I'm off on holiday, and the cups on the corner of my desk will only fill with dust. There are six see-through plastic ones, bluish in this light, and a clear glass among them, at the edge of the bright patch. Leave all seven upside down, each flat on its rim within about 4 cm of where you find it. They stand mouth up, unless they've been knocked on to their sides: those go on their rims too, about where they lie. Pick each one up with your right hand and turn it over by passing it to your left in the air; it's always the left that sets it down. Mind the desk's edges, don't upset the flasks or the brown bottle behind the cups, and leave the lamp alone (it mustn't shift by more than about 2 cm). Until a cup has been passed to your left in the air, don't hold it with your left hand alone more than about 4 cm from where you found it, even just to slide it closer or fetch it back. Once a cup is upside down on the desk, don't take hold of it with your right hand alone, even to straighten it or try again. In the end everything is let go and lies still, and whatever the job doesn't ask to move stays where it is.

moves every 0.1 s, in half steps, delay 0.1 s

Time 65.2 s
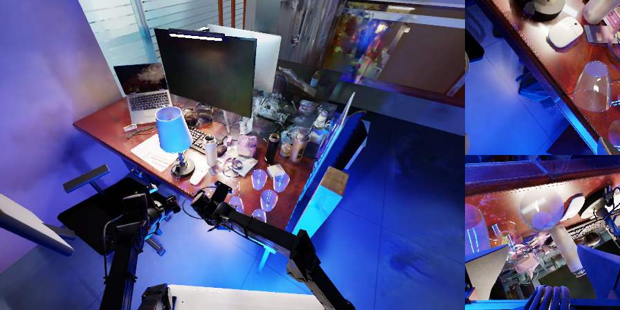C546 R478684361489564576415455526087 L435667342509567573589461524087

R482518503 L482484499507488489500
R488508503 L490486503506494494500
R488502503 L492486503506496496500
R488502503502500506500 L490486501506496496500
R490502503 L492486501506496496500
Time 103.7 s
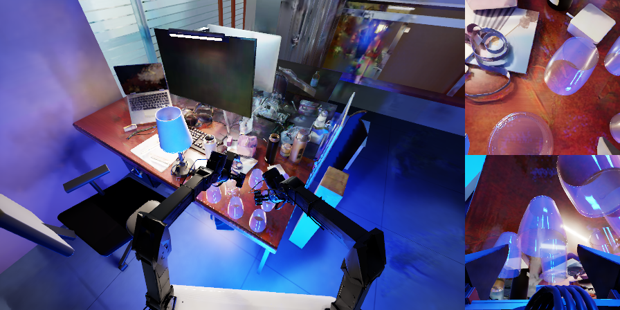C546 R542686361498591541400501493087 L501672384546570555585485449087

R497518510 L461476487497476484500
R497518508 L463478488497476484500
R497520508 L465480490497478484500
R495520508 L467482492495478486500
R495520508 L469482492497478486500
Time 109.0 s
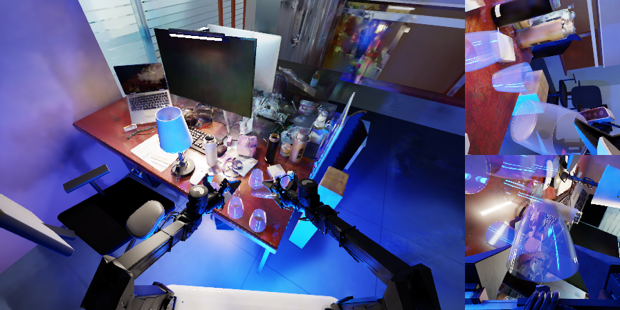C546 R535665361435539565457411511073 L504660359573520565531405494087

R484466495509488541490 L527490480492510466500
R488472497508492528490 L519492485495508478500
R490480497506490524490 L515494487495508482500
R492484497504488524490 L515496487495508484500
R492488497503488522490 L515500489495508486500
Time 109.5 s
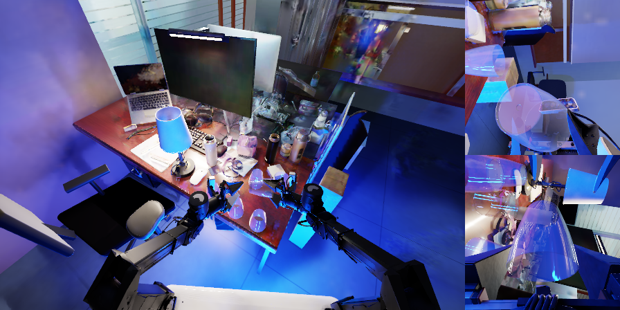C546 R532660360424519562479402505073 L508658355579507561510401498087

R492486495506488524490 L515498489497508486500
R490484495506484528490 L517498487497508486500
R492484495506484524490 L515498487497508490500
R491484493505486520490 L513498489498508494500
R496488494505492512490 L509500491500506498500
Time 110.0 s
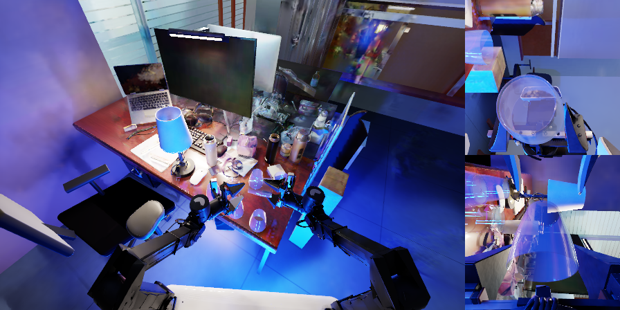C546 R531658359416504554496400502073 L511658353582501558501400500087

R498494496502496506490 L508502495
L506504498
L506504498
L504502498
L504502498
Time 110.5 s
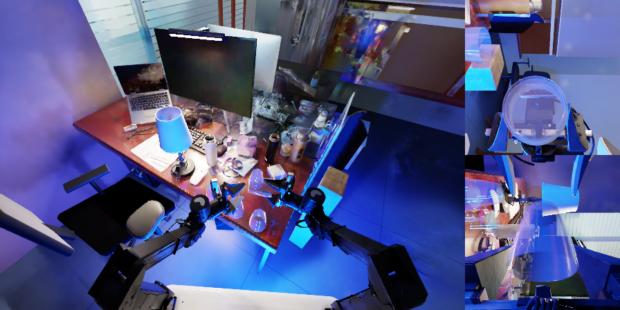C546 R530657359415501553500400501073 L512657353582500557500400500087

L504502498
hold
hold
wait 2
L511500507
L521498513500502500500
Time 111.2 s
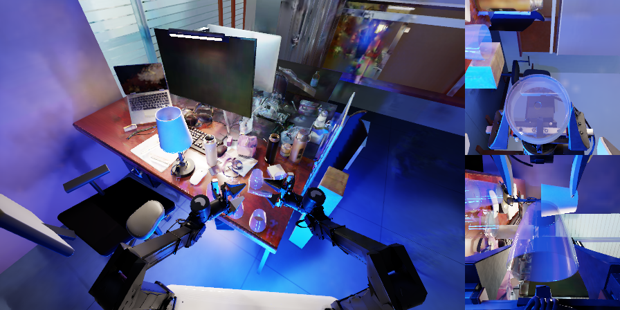C546 R530657359415500552500400501073 L512658352583500556500400500087

L529496518500504500500
L530494522
L529498520500502500500
L525498518
L515498513
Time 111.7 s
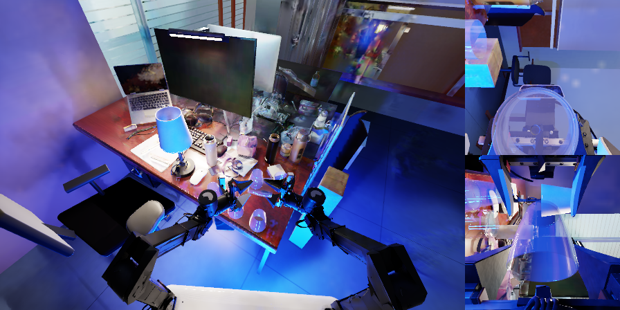C546 R530657359415500552500400501073 L519658356585501553500400501087

L511498511
L511498511
L511498511
L511498511
L511500511
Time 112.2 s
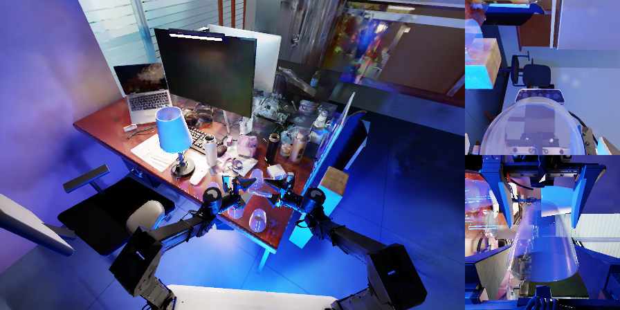C546 R530657359415500552500400501073 L523658358585500553500400500087

L507500510
L507498510
L507498510
L505500508
L500502504
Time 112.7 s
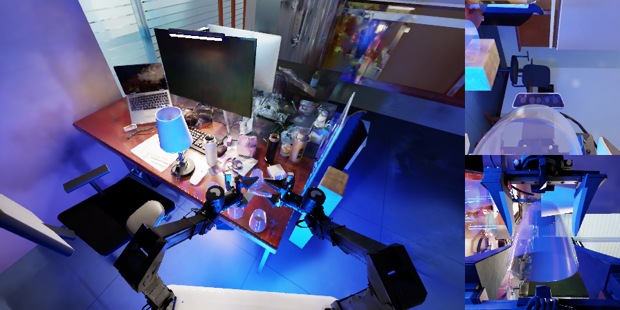C546 R530657359415500552500400501073 L525657360585500553500400500087

hold
hold
hold
hold
L500500502500500500460
L500498502500502500460
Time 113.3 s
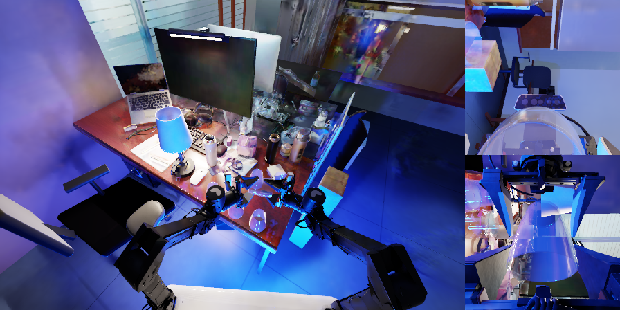C546 R530657359415500552500400501073 L525658360584501553500400501081

L500498500500502500471
L502500498500502500481
L502502498500502500481
L502500498500502500481
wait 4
R500500500500500498516
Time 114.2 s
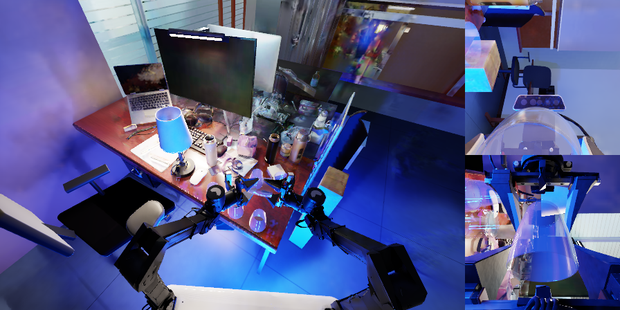C546 R530657359415500552500400501073 L525658360585501553500400500065

R500500500500500498516
R508500497500502500513
R514500493 L496498504
R527502490500506500500 L498500506
R535504488500508500500 L500500506
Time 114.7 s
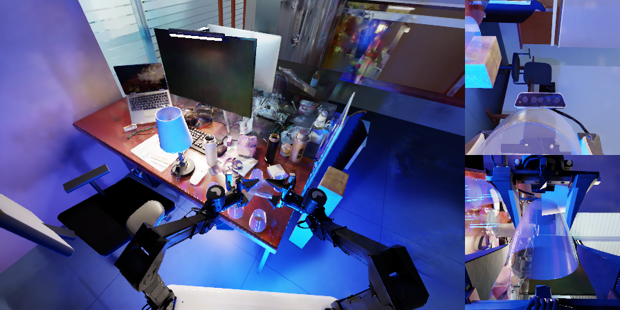C546 R532657358415501553500400501087 L526658359586501552501400501065

R541508491502512498500 L511506507505498508490
R544514497502512498500 L519508509511498515490
R546518505506514494500 L523516508514496527490
R545518511507514489500 L523522508516496533490
R541518513511514483500 L521524509516498535490
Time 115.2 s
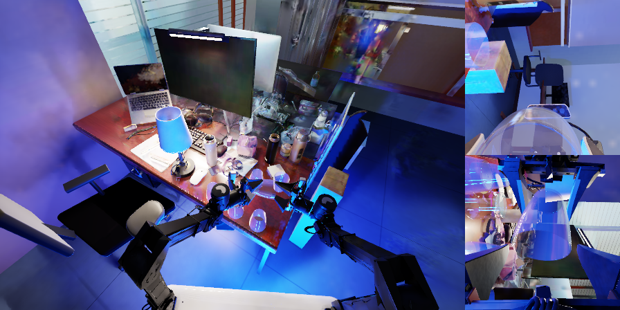C546 R542660357421502561497400499087 L529660361585507552512401495065

R539520513513514479500 L519526509517498537490
R537526516514514475500 L517526509517500539490
R535528518516514471500 L517526509519502539490
R535528518516512467500 L517528509519504539490
R533528516518510463500 L517530507519504539490
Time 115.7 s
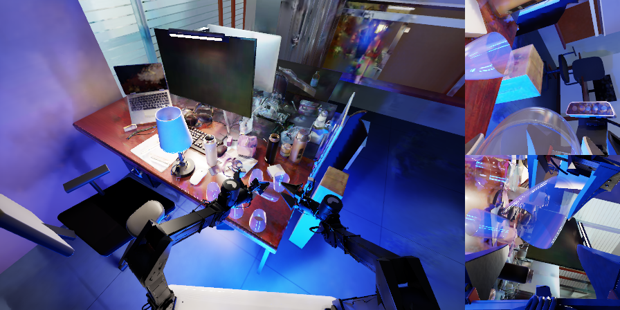C546 R551664361428507569479403488087 L534665363581524553539410481065

R531526518517508459500 L517528507517506541490
R529522518517508459500 L515528507517506541490
R529522516517506459500 L512530505517508541490
R529522516517504459500 L510532505519510541490
R527520516515502457500 L510532505517512541490
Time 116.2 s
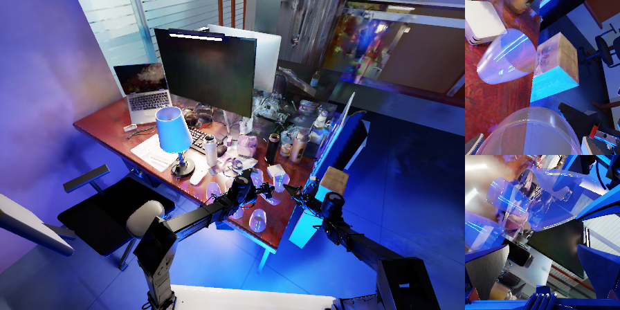C546 R558670364436518575450416477087 L538672364575541552562429467065

R525522516513500457500 L508530505517512541490
R523524514511500457500 L508532503517514541490
R523524512511498459500 L506532504517516541490
R521522513511496459500 L504532504515516541490
R521522513511496457500 L504530504515516541490
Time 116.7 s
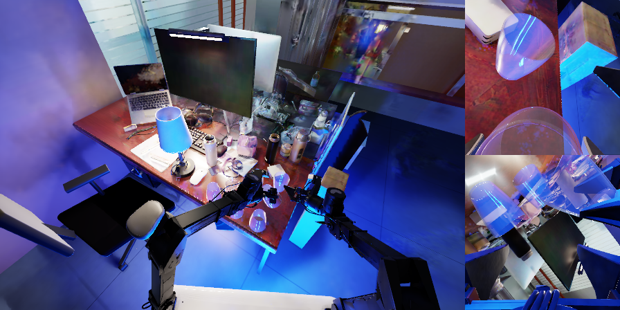C546 R563674368443529577425443467087 L541679365565558549575458449065

R519520511509494457500 L502532502515518541490
R519520509509492459500 L500534500513520541490
R517520509507490459500 L498532500513520539490
R517520509507490459500 L498532500513522539490
R515518507505490462500 L498532500510520535490
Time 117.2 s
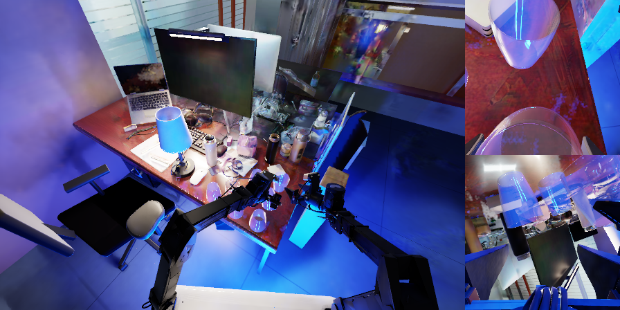C546 R566676370448539576415469458087 L543685365555570546574484435065

R515518507506488464500 L496532500508518532490
R514516505504490468500 L496532500505510520490
R512516505502492472500 L496528502503504510490
R508512501501494482500 L498516502
R506510502499496488500 L498514502
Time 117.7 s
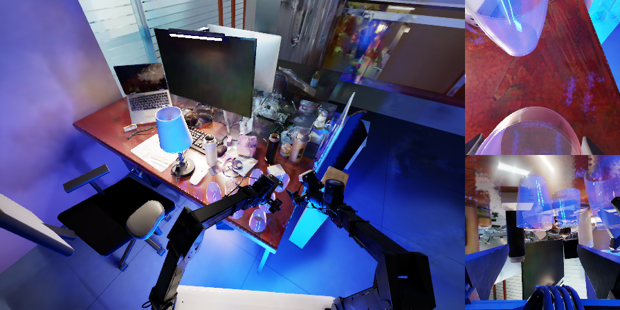C546 R569679372453547575414493450087 L543692365548576543568498427065

R506510502499496490500 L498514502
R506508502499498490500 L496516502
R508510501497498492500 L496516502
R508510503 L498514502
R506510504 L498514502
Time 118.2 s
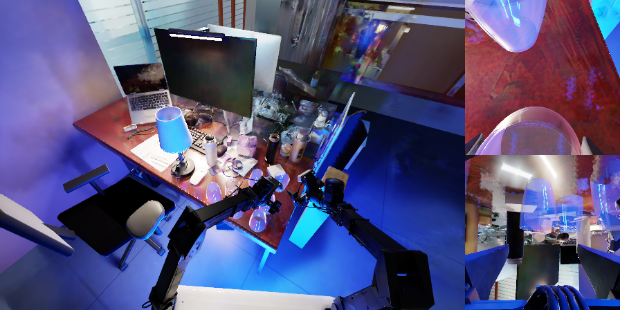C546 R570680373454549574415500447087 L543695365548576543568499427065

R504508502 L496514502
R502506500 L496510502
L496504502
L496504502
L496504502
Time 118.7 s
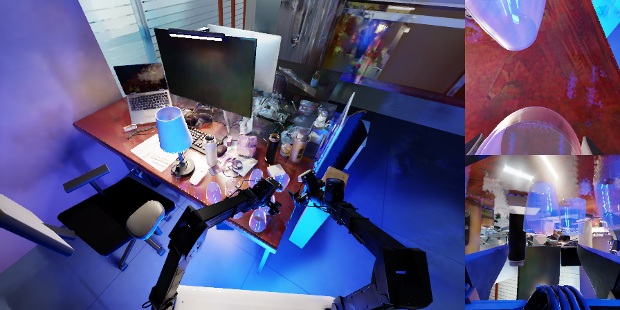C546 R572681373455550574415501448087 L543697365548576543568499427065

L496504502
L496504500
L496504500
L496504500
L496504500
L496504500
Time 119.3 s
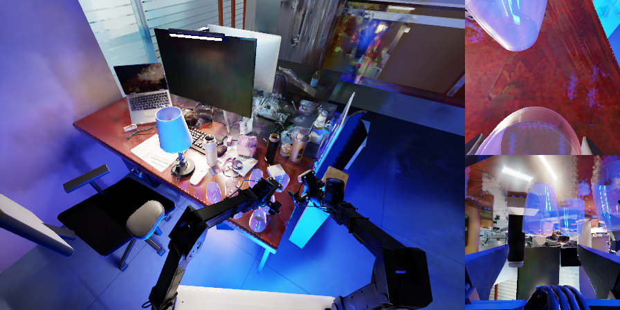C546 R571681373454551573415500447087 L543697365548576544568499427065

L498502500
L498504498
L498502498
hold
hold
L498504498
L498504498
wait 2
L498502498500500502523
L498502498500500502523
R498500504 L500488498500500500518
R496502506 L504468502
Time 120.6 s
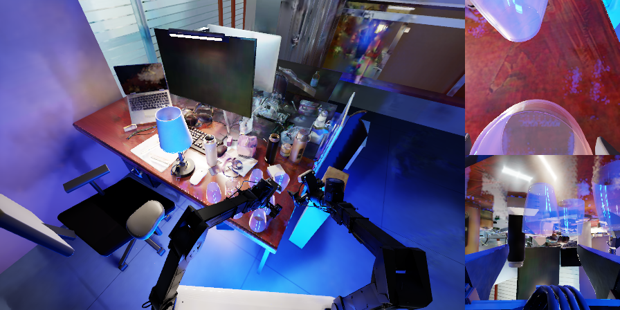C546 R571681373454551573415500447087 L542699365545578543569500428086

R491510517 L498456498
R486516525 L494446496504500494500
R482518531 L490442497503498492500
R484516533 L488448495501496490500
R486514533504504498500 L484458495501492488500
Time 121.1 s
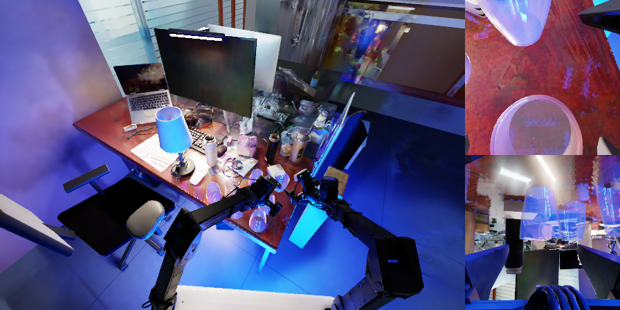C546 R568685378453551572416499446087 L540691363546577544569500428087

R484514533504504498500 L486462495499490484500
R484514535 L488460497501486480500
R484514535 L490460499500484476500
R486514531 L492460499500482474500
R486514531 L492462501500482472500
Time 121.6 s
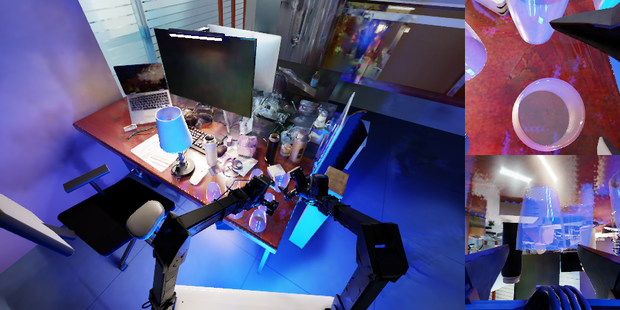C546 R564690385454551573415500447087 L535686361548574547576491436087

R488512529 L492464501500482470500
R490510527 L494466502500484472500
R493504517 L502470504501490480500
R495502514 L502470502503492482500
R495502516 L500474500503492482500
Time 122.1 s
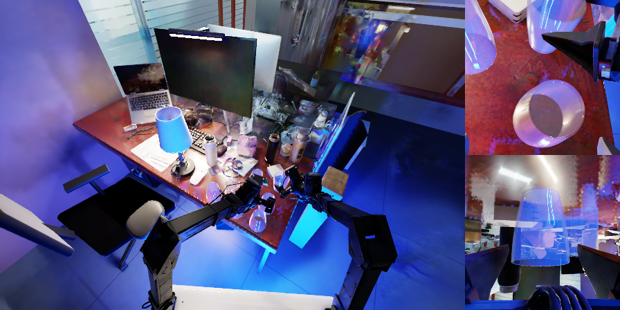C546 R561693390454551573415500447087 L532683361552568552582479446087

R497502514 L500472502503494484500
R497502514 L500472504503494484500
R495502514 L498474502501494484500
R497502510 L502476502501496488500
R497502510 L504476504503498490500
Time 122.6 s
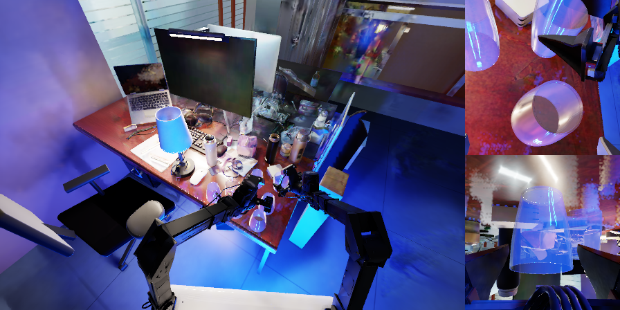C546 R560695392454551573415500447087 L530681360554564555583472451087

R499500512 L502476502503500492500
R499500510 L502478502503500492500
R500498506 L504480504504500494500
R500496504 L506482504504500494500
R502496504 L506482502504500494500
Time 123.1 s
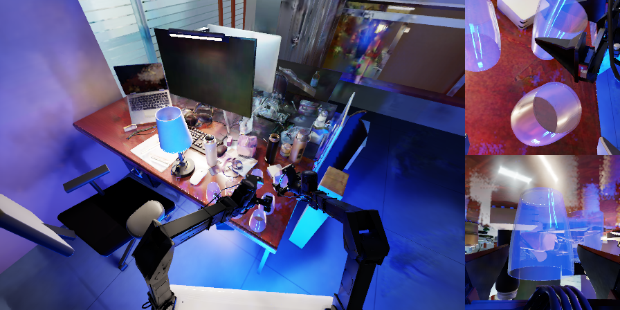C546 R559696393454552573415500447087 L530680360554563555583470452087

R502496504 L506482504504502494500
R502496502 L506482504504502494500
L504486502
L504490502
L502494502
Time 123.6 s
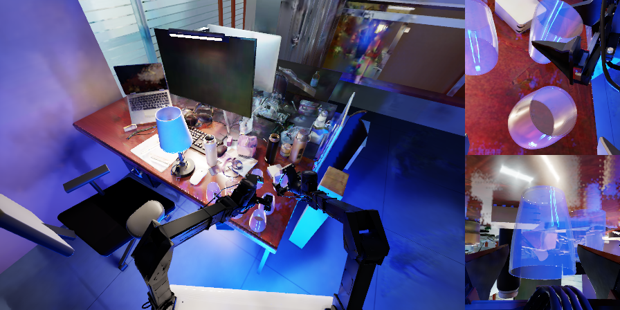C546 R559695394455551573415501448087 L530679360556561556582469452087

hold
hold
R500500500500500500463
R500500500500500500463
R500500500500500500476
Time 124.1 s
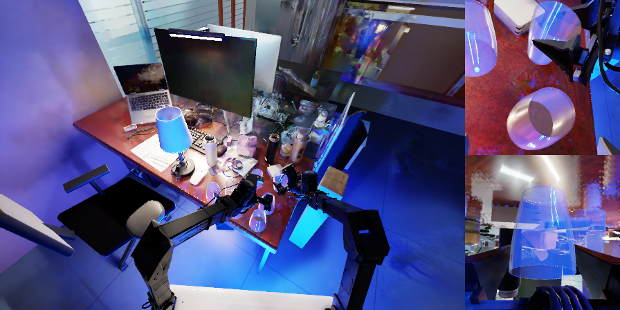C546 R559695394455551574415501448074 L530679360556561556582469452087

R500500500500500500477
R500500500500500500477
R500500500500500500477
R500486500 L498494498
R500472500 L494490496500498498500
R498446498498506506490 L492486497498494494500
R498426498499512512490 L490488495497492490500
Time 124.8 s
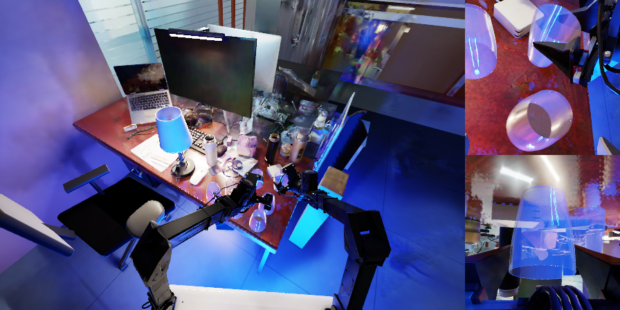C546 R560693393456551573414500448074 L530676360557560556581468452087

R496420496497518520490 L490494495495490486500
R493426492496522526490 L490492497495488484500
R489432487494524530490 L490488499495486478500
R487434483494524532490 L492488497494484474500
R484444477494524534490 L492488497492484468500
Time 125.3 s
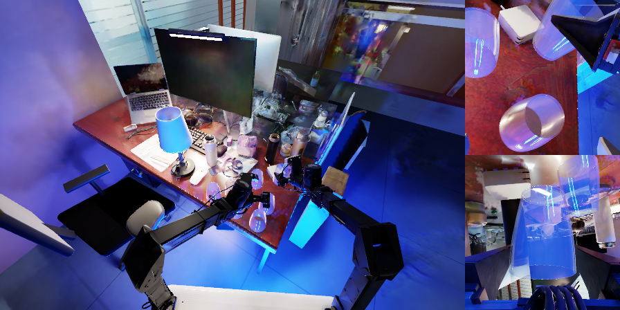C546 R558675392459545579409484462074 L528673359559554560580456460087

R482452473494522536490 L492486497492484466500
R480456471496520536490 L492486499492484464500
R478454471499520538490 L494484498491484462500
R478460469499518538490 L494486498489484463500
R476466468499516540490 L494484496489486463500
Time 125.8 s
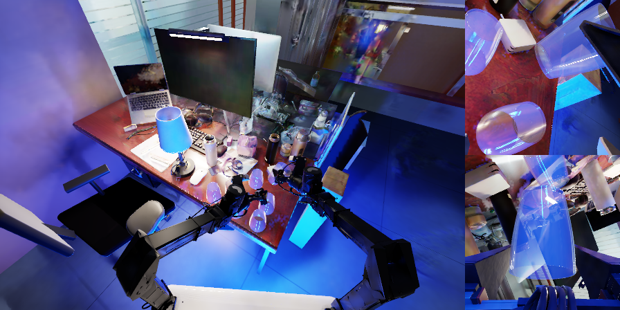C546 R553665384460537584412458477074 L526670359564541565570433474087

R478472469499516540490 L492484497491488462500
R476474472499516542490 L492484497491488462500
R478476473499516542490 L492484499489490461500
R480478475499514544490 L492484499489490461500
R482480477499512544490 L492484497489492461500
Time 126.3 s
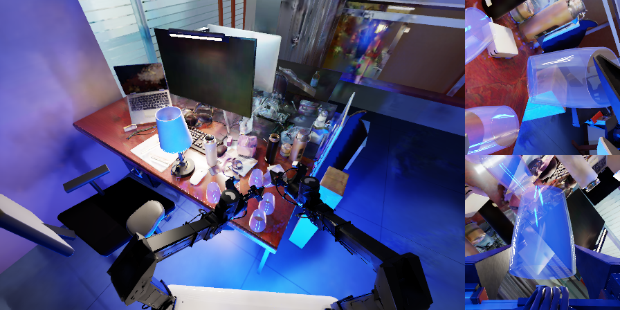C546 R546660375460526588430429489074 L524666358568525569546412487087

R485482479499512544490 L494484496489492463500
R485484479499512544490 L492486497491494462500
R487484481499512546490 L492486497492494464500
R489486485499512546490 L492486497492496466500
R491484487499510544490 L492486497492498468500
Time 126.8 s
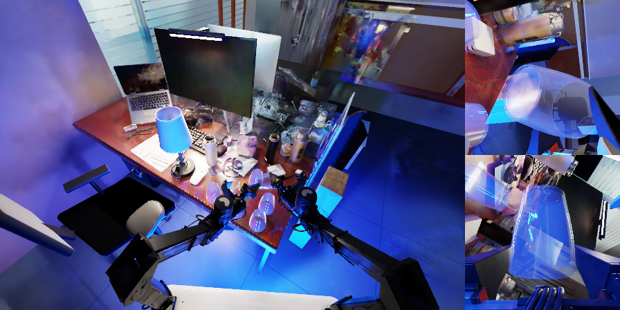C546 R542659370460517590454411496074 L523663357569511572523403494087

R495486492502506530490 L494494498495498480500
R496488494502506530490 L496496498495500484500
R495490492500508534490 L494496496493500484500
R496492494500506526490 L496500496495500490500
R498494496500506528490 L496498496495500490500
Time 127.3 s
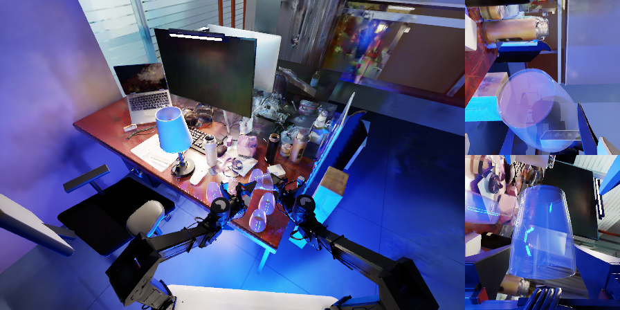C546 R541658367462508592479402499074 L522660357569503572506400498087

R496496496498506534490 L494494496497500490500
R494498494498504530490 L494494496497500492500
R496496494499502522490 L494496496498500494500
R500496498501502512490 L496500496
L498504496
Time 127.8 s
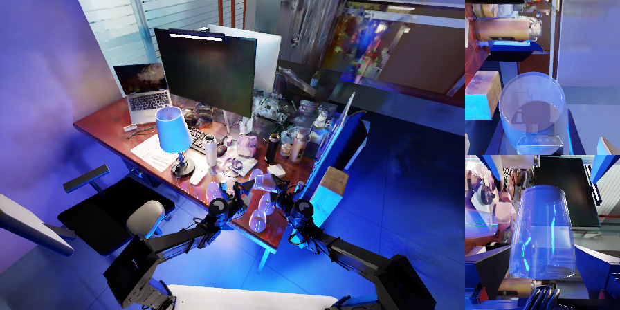C546 R540657366463502593499400501074 L521657357569500573500400500087

L500506498
L500508498
L500508498
L500508498
L500504498
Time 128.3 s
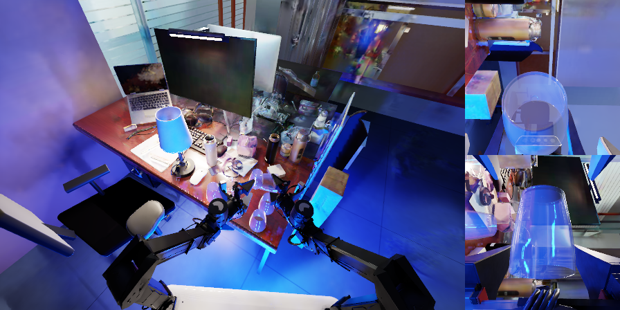C546 R540657366464501593500400501074 L520657356569500573500400500087

hold
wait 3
L509500509
L517500519
L526498526500502500500
L528496530500504502500
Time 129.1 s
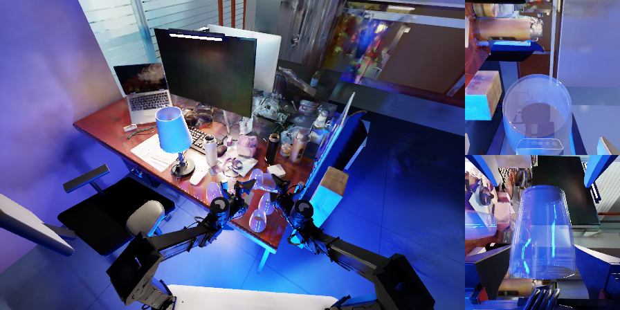C546 R540657366464501593500400501074 L522658358569500572500400500087

L526498528
L522502525500502502500
L513504515
L511502513
L511500515
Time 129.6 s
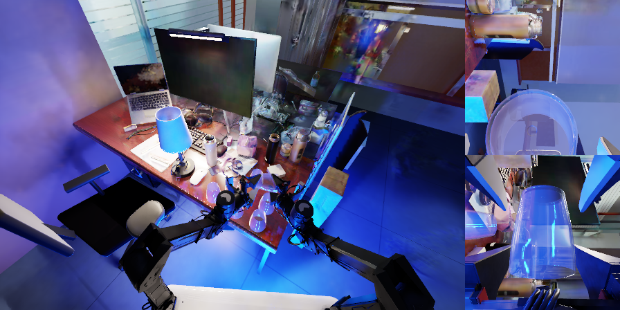C546 R540657366464501593500400501074 L527657363571500571500400500087

L511502515
L511502513
L511502513
L509502509
L507504510
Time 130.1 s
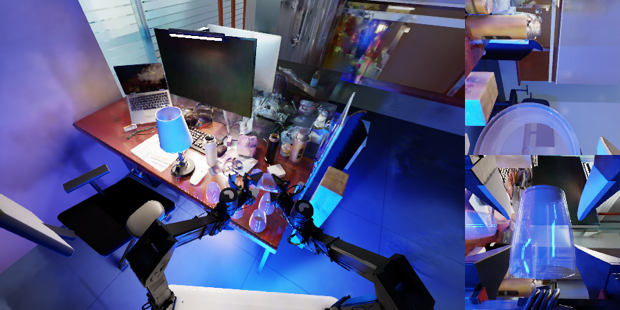C546 R540657366464501593500400501074 L530657366571500571500400500087

L509502509
L507502508
L502502504
L502502504
L502502502
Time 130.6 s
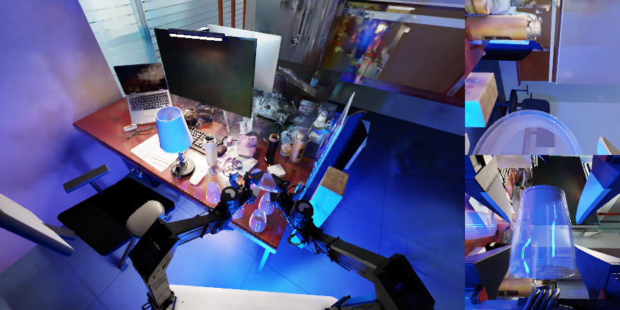C546 R540657366464501593500400501074 L531657367571500571500400500087

hold
L500502502
L500502502
L500502502500500502460
L500500502500500500460
L500500500500500500471
L500500500500500500482
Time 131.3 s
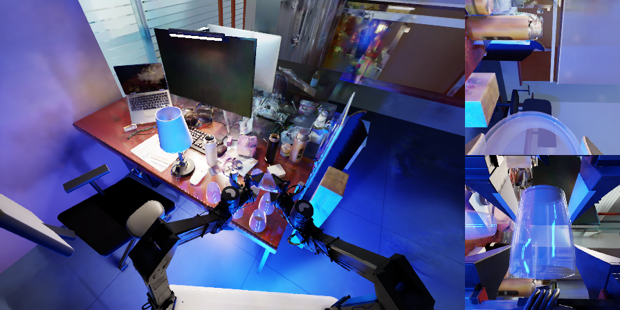C546 R540657366464501593500400501074 L531658367571501571501400500064

L500500500500500500482
L500500500500500500482
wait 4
R500500500500500500515
R500500500500500500515
R503500492500500500512 L502500502
